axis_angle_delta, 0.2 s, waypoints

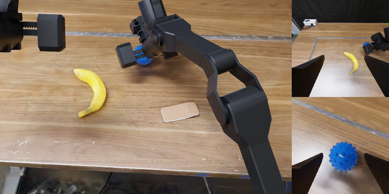R 567 32 44, 56 27 -78, 44 -90 0, 86. L 355 251 299, 78 1 -62, 1 -100 0, 86. Camera -122 1 717, 62 2 -79, 4 -100 0

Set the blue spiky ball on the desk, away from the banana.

right position: 0.6 0.3 -0.5; rotation: 0.60 -0.80 -0.01 0.4
left rotation: 0.28 -0.79 -0.54 0.1
